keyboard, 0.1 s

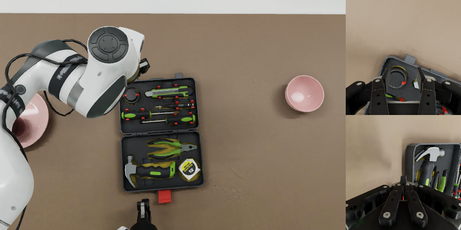R -63 821 -131, -3 87 50, -6 -50 86, 0. L -117 779 239, -4 99 12, 89 -2 45, 47. Camera 869, 2 99 16, 100 -2 0

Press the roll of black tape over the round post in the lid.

R> x1 L> f3 w4 e5 j1 x1
